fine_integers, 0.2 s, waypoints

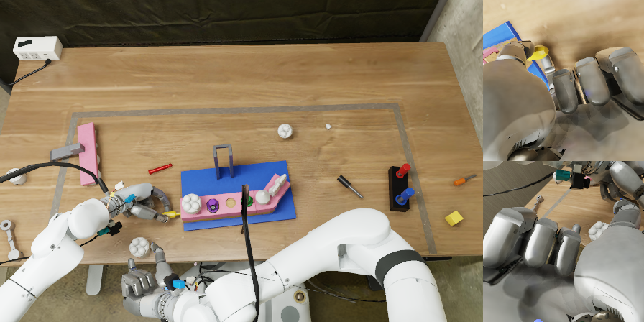R 302 223 126, 91 40 -6, 38 -81 44, 58, tips -70 -130 229, -67 -201 230, -31 -146 129, -10 -149 126, 9 -156 117. L 426 179 24, -38 -53 -76, 85 12 -51, 12, tips -46 154 214, -47 177 217, -20 149 122, 1 151 118, 20 157 110. Camera 107 0 1036, 42 -2 -91, -6 -100 0
30200,22315,12601,20543,9481,21387,5781,-7040,-13023,22900,-6698,-20056,23016,-3060,-14630,12911,-991,-14883,12573,933,-15564,11738,42567,17940,2412,17687,23434,-10858,1167,-4603,15438,21433,-4749,17713,21742,-1994,14946,12159,88,15132,11800,2014,15725,10984

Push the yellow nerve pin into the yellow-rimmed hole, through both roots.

30207,22315,12609,20540,9478,21390,6059,-7045,-13032,22899,-6688,-20032,23016,-3061,-14630,12911,-997,-14894,12560,933,-15565,11738,42568,17173,2515,17751,23361,-10879,0,-4619,15405,21450,-4737,17682,21732,-1994,14946,12158,87,15133,11800,2014,15725,10983
